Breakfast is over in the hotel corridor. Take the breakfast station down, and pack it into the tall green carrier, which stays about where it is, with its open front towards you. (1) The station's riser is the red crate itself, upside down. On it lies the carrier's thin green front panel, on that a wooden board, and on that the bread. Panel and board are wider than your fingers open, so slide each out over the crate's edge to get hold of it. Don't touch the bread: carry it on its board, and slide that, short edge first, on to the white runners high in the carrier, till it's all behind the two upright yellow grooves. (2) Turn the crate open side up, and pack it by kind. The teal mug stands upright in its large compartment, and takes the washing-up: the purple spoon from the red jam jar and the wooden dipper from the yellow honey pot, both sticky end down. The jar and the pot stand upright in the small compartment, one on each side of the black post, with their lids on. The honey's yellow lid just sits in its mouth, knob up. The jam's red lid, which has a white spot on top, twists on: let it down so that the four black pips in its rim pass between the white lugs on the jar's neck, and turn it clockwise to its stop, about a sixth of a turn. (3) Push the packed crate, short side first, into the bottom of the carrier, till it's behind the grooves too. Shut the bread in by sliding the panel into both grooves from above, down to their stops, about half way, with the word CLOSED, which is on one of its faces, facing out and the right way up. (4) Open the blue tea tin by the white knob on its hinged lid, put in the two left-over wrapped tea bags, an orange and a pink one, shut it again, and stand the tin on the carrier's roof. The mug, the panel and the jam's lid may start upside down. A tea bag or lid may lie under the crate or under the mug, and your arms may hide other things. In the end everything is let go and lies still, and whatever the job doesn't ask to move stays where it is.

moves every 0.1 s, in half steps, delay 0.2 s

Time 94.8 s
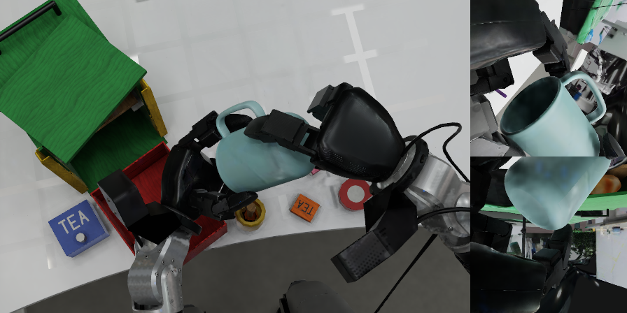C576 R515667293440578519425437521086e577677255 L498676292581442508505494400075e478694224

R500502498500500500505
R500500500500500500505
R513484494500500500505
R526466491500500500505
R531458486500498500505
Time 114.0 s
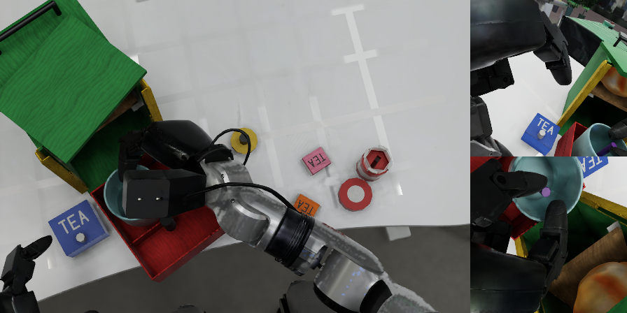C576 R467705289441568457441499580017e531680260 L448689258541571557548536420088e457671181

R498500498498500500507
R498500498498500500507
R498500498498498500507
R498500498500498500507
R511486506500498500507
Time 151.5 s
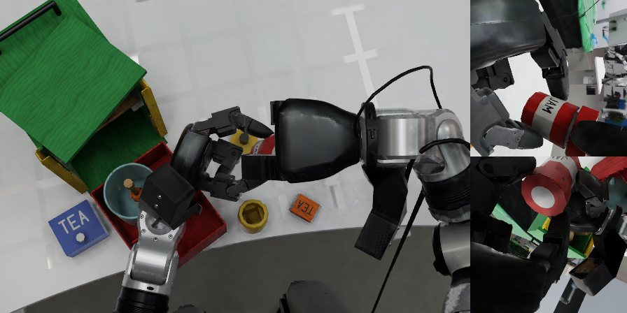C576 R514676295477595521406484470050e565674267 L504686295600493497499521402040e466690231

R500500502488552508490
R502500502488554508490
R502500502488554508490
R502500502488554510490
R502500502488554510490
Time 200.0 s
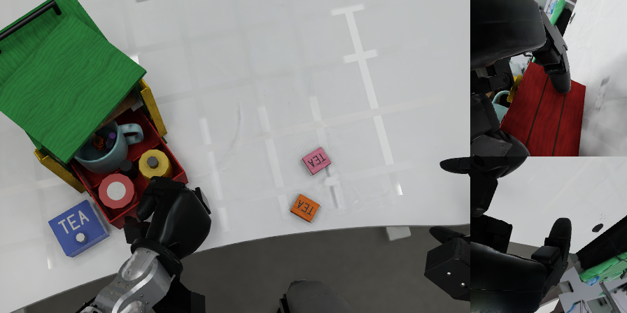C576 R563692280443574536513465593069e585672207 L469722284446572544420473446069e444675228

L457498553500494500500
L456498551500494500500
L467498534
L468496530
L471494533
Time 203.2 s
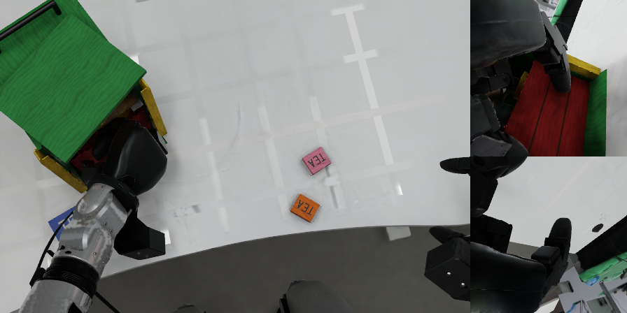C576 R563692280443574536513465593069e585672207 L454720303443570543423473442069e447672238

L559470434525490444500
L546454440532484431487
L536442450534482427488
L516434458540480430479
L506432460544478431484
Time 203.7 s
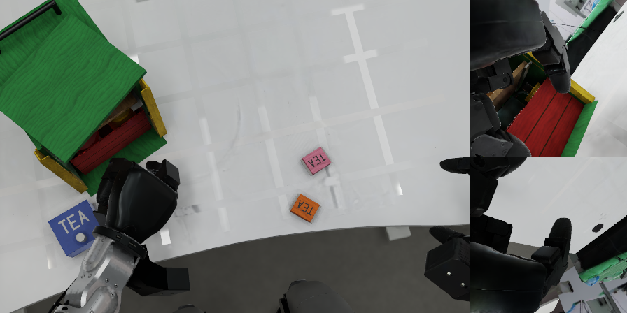C576 R563692280443574536513465593069e585672207 L462716289463579548425506434065e442674224

L495426464551480436480
L486424467554480439487
L479422474560484444487
L474420477561486445492
L472422487563490447495
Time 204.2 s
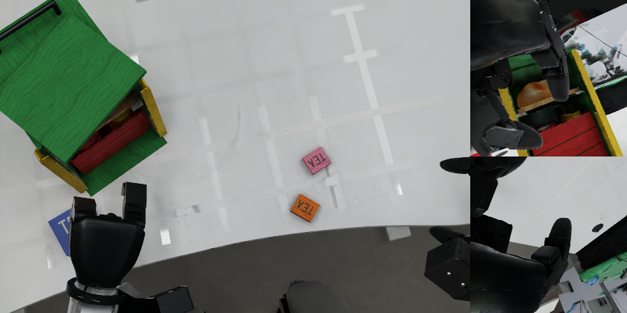C576 R563692280443574536513465593069e585672207 L460702281489570571453559435040e442674209

L469424492563492447500
L464432516563492449500
L465440534561494448500
L475462548544496460500
L485486548526500470500
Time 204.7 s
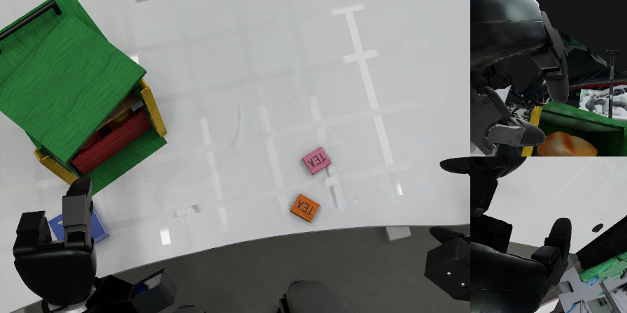C576 R563692280443574536513465593069e585672207 L452685283499529596488595471035e445678207

L497504528509502483500
L505512507501502492500
L509512494
L511510494
L511510494
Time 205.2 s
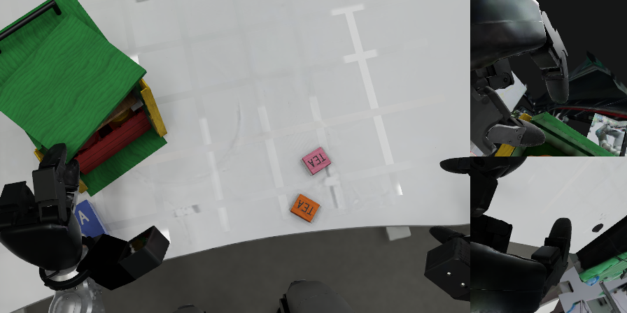C576 R563692280443574536513465593069e585672207 L448681291499512599503599488035e448682216

L511510494498506498500
L511506494
L509504498
L504500499
hold
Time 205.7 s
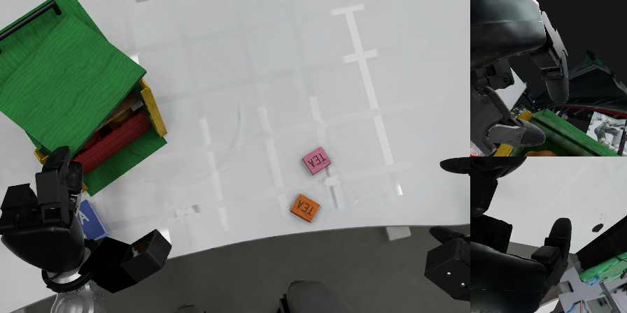C576 R563692280443574536513465593069e585672207 L449682291501513599504599487035e448683216

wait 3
L499500508
L499500516
L498502520
L498504520
L499504518
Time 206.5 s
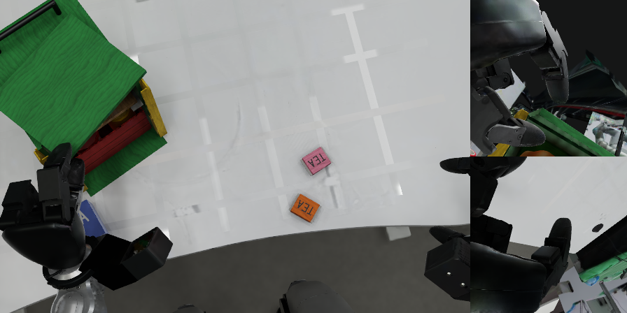C576 R563692280443574536513465593069e585672207 L449681292502512599504599488035e449683217

L499502518e516512513
L499502518e516512513
L498498512
L495498507500498502467
L497498504500498500467
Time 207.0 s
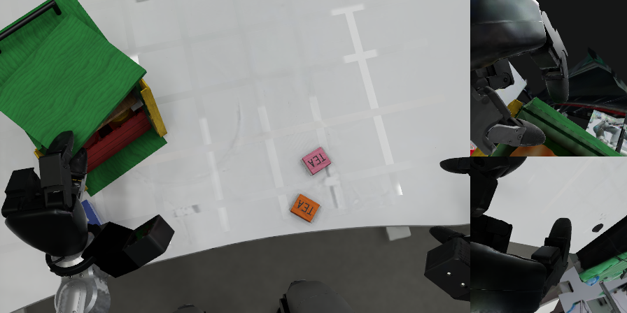C576 R563692280443574536513465593069e585672207 L449682296502513599506599487035e451684220

L500498502500498500477
L500498502500498502494
hold
hold
hold
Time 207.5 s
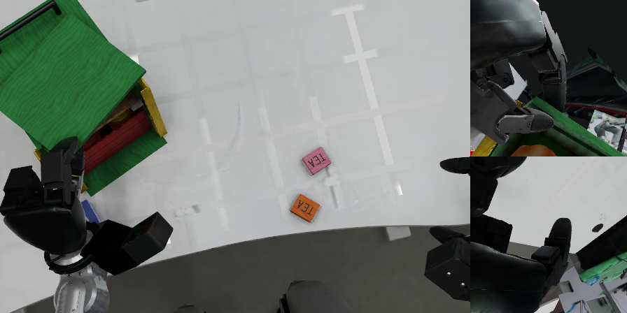C576 R563692280443574536513465593069e585672207 L449682296501513599506599487007e451684220

hold
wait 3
L500486500498502498496
L500472500497502495496
L498456500488502488496
L496448499481502480496
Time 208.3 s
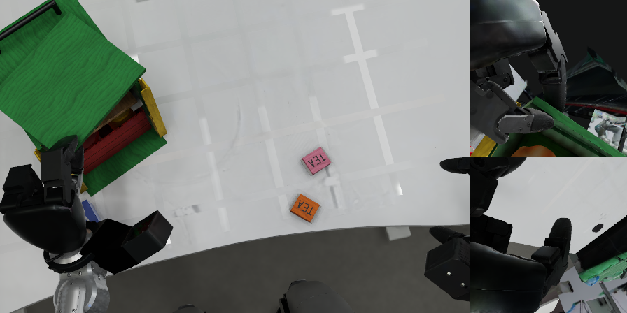C576 R563692280443574536513465593069e585672207 L449681296501515599505599485007e450684220

L494432497471504470496
L496424497466506463496
L494412497457506457496
L494410499452506452496
L491412496449506449496
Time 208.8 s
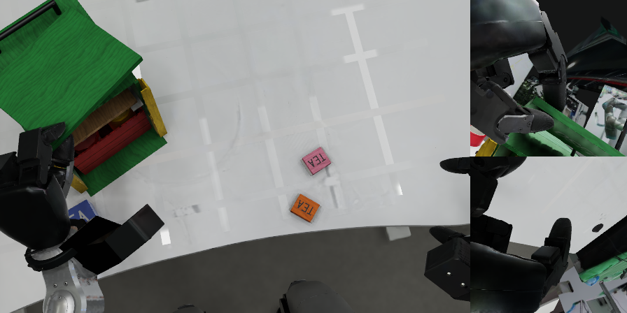C576 R563692280443574536513465593069e585672207 L448668297508533594520592466007e446680218

L491424494445506447496
L487442493441506446496
L485454495439504444496
L482472497438504443496
L480484498436502443496
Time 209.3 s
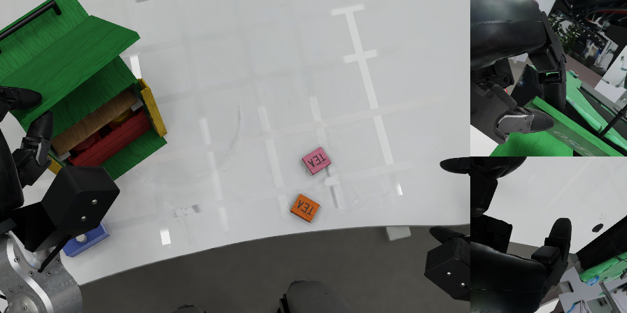C576 R563692280443574536513465593069e585672207 L448647297532559574544560433007e439665229

L482506499435504445496
L482518501437504445496
L484536501446504453496
L485540501457502461496
L488530500475500479496
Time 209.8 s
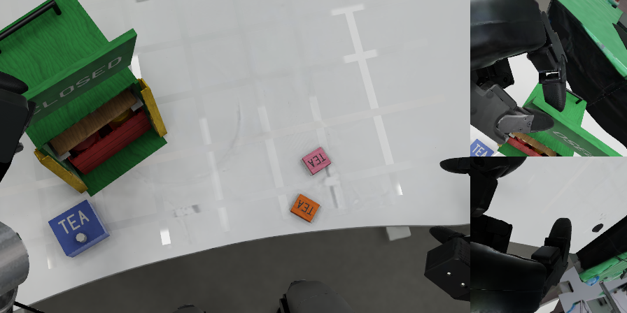C576 R563692280443574536513465593069e585672207 L446642298560568543553507415007e437647236

L490512500490498490496
L496500501
L496496501
L496494501
L496494501
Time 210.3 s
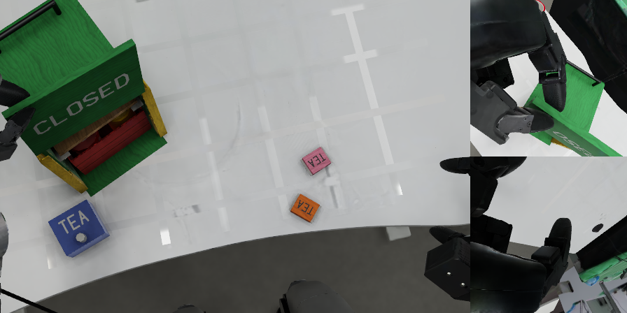C576 R563692280443574536513465593069e585672207 L444647298568566532552487416007e438644237

L496494501
L498496500
hold
hold
hold
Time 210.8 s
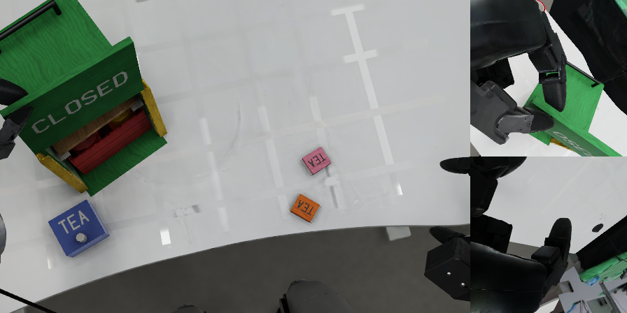C576 R563692280443574536513465593069e585672207 L444646298569565533552487416007e438644237

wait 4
L498508500502498500496
L498514502502496500496
L498512502502496498496
L502508502504496499496
L502508500
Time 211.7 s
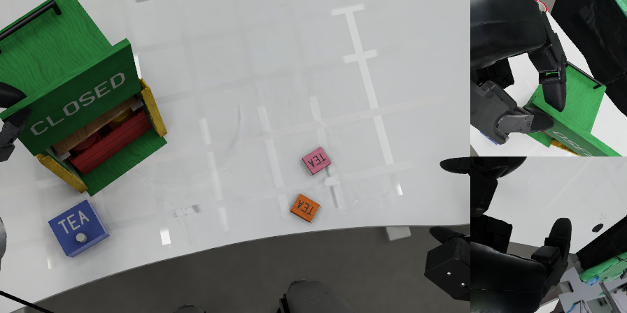C576 R563692280443574536513465593069e585672207 L443648298568565534554488417007e438645237

L504508501
L502506500
L502510500
L502510500
L504506503
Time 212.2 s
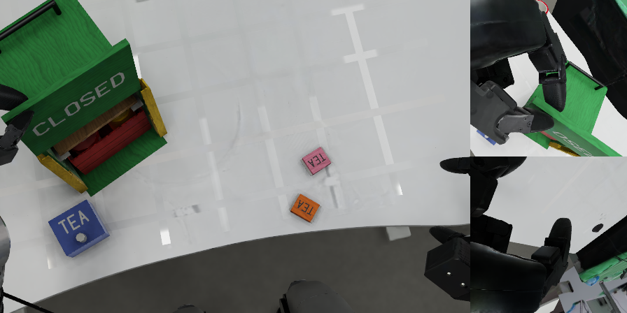C576 R563692280443574536513465593069e585672207 L443650298567564537556489418007e437647236

L504502503
hold
hold
hold
hold
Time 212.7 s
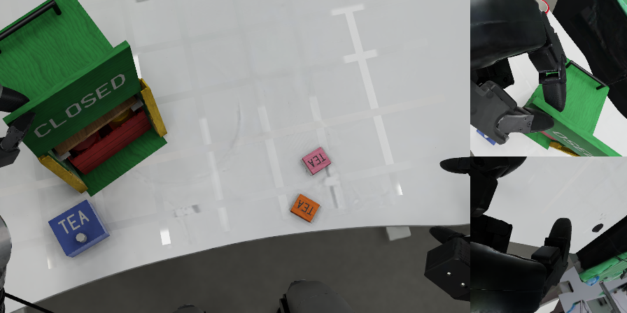C576 R563692280443574536513465593069e585672207 L443651298567564537556489418007e437648236

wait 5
L502500500502498498496
L500504498505498497496
L497506495505498495496
L495506495505500495496
L494504497505500495496
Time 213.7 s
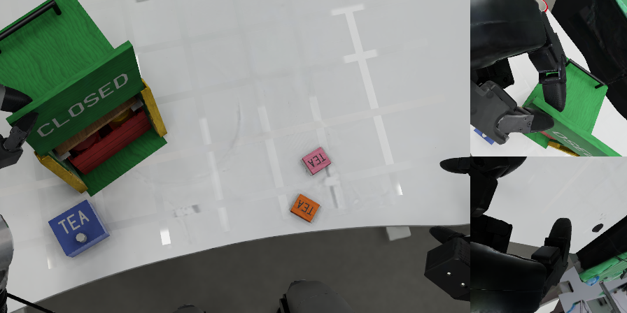C576 R563692280443574536513465593069e585672207 L443652298568563538556490417007e437650236

hold
hold
hold
hold
hold
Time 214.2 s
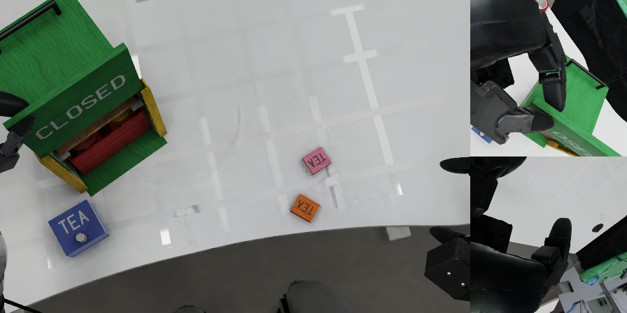C576 R563692280443574536513465593069e585672207 L442653297569560540556490418007e437652235

hold
L500512500500502498496
L498522500
L498534500
L500538500
L502548502
L502554502
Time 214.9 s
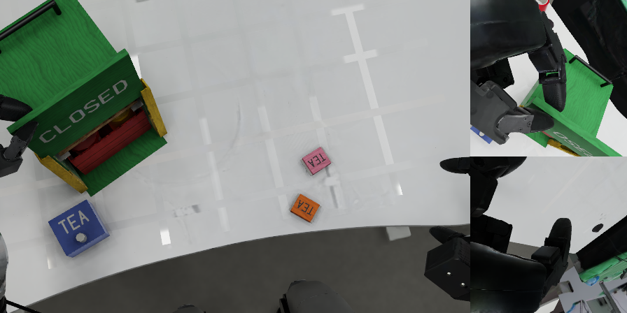C576 R563692280443574536513465593069e585672207 L442658297570560539555489417007e437655233

L500554502
L500548502
L500536502
L500528502
L500522502
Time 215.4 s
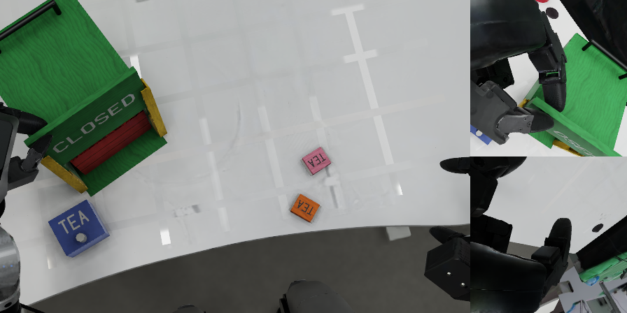C576 R563692280443574536513465593069e585672207 L442670297571559539555488417007e438663231

L498520502
L498518502
L498514502
L498514500
L498514500
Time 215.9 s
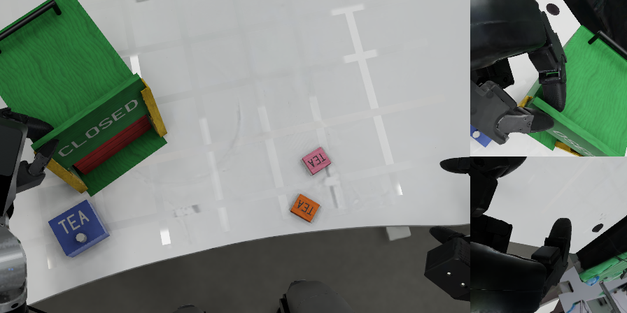C576 R563692280443574536513465593069e585672207 L442675297571559539555489417007e439667230

L498516500
L498510500
L498506500502500502520
L498502500500500502520
L498502500500500502515
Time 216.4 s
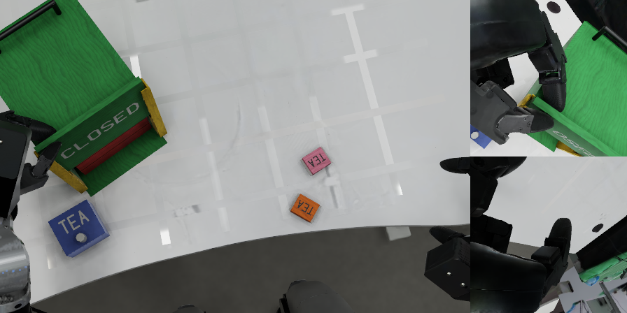C576 R563692280443574536513465593069e585672207 L442678297571559539555490417007e440668229

L498502500500500502510
L498500500500500502508
L498500500500500500507
L498502500500500500506
L498500500500500500505
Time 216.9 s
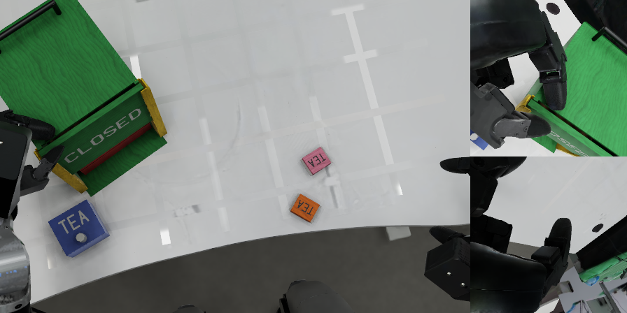C576 R564692280443574536513465593069e585672207 L442678297571559539555490417016e440668229

L500500500500500500505
L500500500500500500505
L500500500500500500505
L500500500500500500505
L491478492500500500505
L484456487500500500505
L481452452497500506515
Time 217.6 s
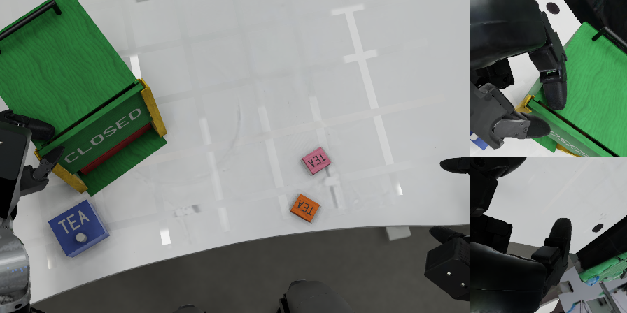C576 R564692280443574536513465593069e585672207 L442678297571559539554490417017e439668228

L489464420494502511515
L498512406487506528537
L505546411484508540533
L506580436485510546540
L498594459488508551533
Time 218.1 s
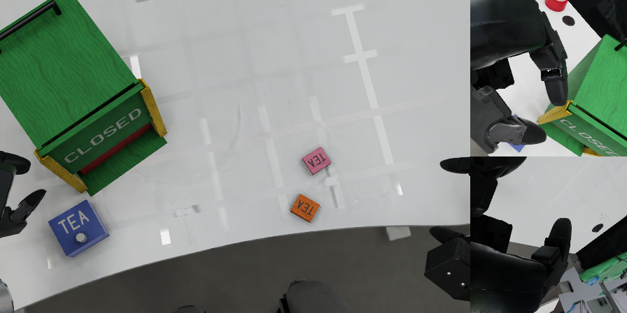C576 R564692280443574536513465593069e585672207 L438676283563570533555489418034e436664218

L497608485489508549527
L497624493485506544519
L497630504487506538513
L497634507485504534509e519540530
L500616510489504524507e519536530
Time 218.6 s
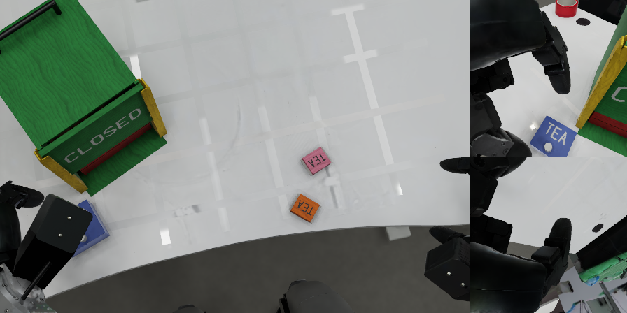C576 R564692280443574536513465593069e585672207 L439698276538590522553498415066e438668211

L503598505491502517506
L502560498494500509505
L500528498497500506505
L498506498500502502505
hold
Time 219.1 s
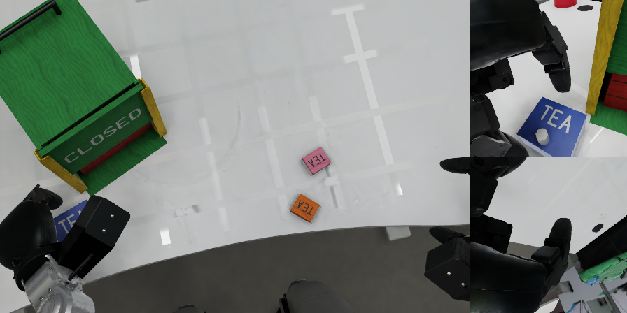C576 R564692280443574536513465593069e585672207 L440718278526595516552501415070e442675216

hold
L498504498
L498504498
hold
hold
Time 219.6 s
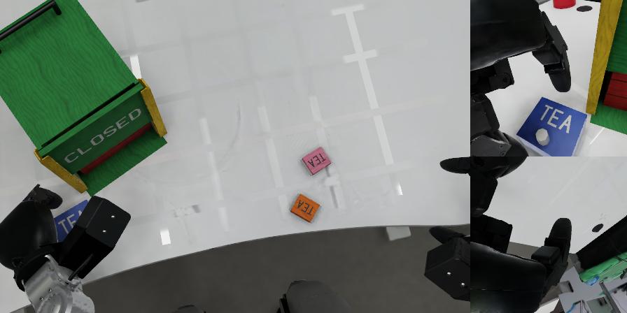C576 R564692280443574536513465593069e585672207 L440718278525595516551501414071e442676216

hold
L504516503
L507528505
L507530505
L505524505
L503520505
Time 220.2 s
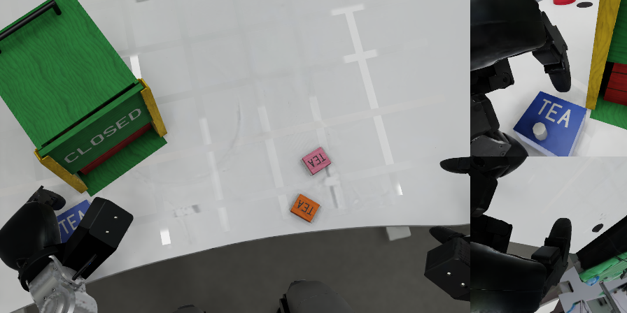C576 R564692280443574536513465593069e585672207 L440721278526595516551501414071e443677216

L505518505
L505514505
L505514505
L505514505
L505514505
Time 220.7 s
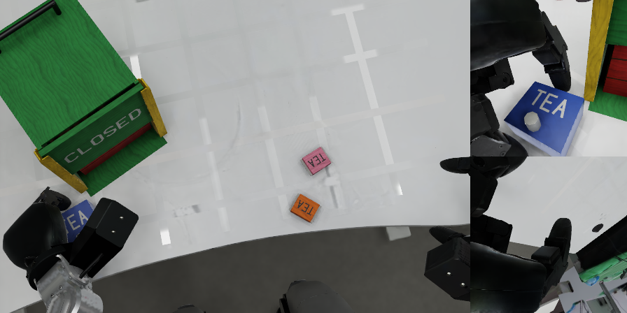C576 R564692280443574536513465593069e585672207 L441726279525595516552501414071e445679217

L503510505500500500460
L504504503500500500460
L504500503500500500460
L504500503500500500460
L504500503500500500460
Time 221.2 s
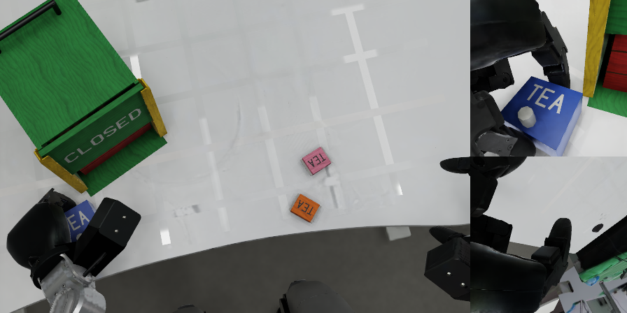C576 R564692280443574536513465593069e585672207 L441728279525595516552501415057e446680218

L504500503500502500460
hold
hold
hold
hold
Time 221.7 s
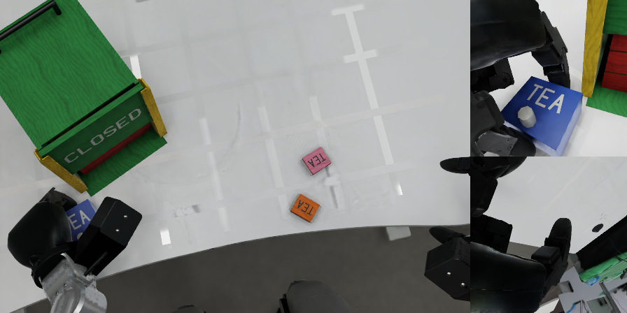C576 R564692280443574536513465593069e585672207 L442728280525596516552501414057e446680218

L500478500
L500458500
L521430486
L542416471
L579432472500522498490
L603456485500546498490
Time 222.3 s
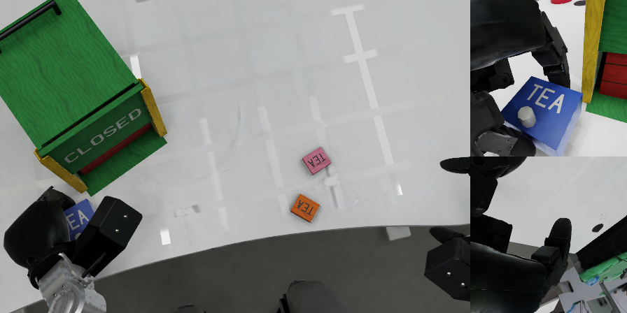C576 R564692280443574536513465593069e585672207 L443721278524596515551500414057e444678217

L610482501500568500490
L606494510500576500490
L602500519500582500490
L600506521500582500490
L597512527498582502490
